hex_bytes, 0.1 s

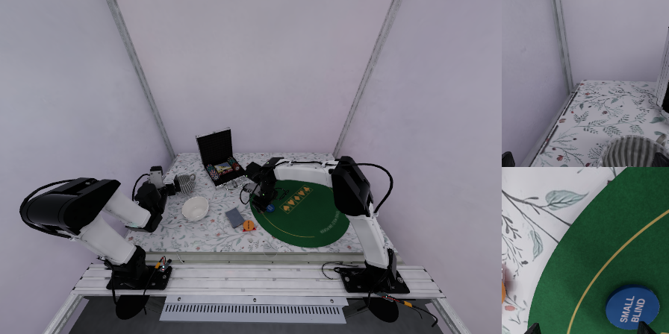R 51 601 430, -7 100 4, 60 1 80, 67. L -413 510 531, -23 3 97, 97 9 22, 95. Camera 651, -1 64 77, 100 1 0

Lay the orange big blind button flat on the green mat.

8367117E27FC8077B747B800800800800800800000
